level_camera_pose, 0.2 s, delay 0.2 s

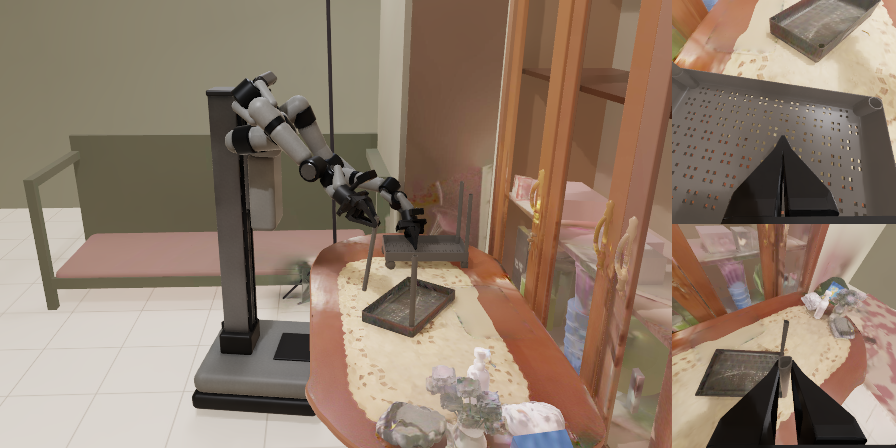R 104 543 1494, 70 50 -51, -55 -9 -83, 13. L 279 785 1922, 13 67 -73, -98 0 -18, 0. Base. Camera 842, 0 34 94, 100 0 0
R526636623570550449445491417013 L570696730513567427402500482000 B500500500

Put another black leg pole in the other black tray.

R524646626568552448445489417000
